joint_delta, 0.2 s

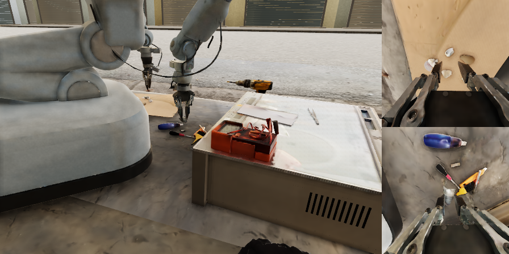R joints 18 86 -113 102 91 -39 20, 234 -14 105, 0 0 -100, 100 4 0, 23. L joints -31 -19 133 -79 -70 15 17, 259 567 104, 0 1 -100, -58 -82 0, 39. Camera -196 -961 512, 40 82 -40, 90 -44 0

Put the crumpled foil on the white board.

R525488514531526490515494 L500500500500500500500501
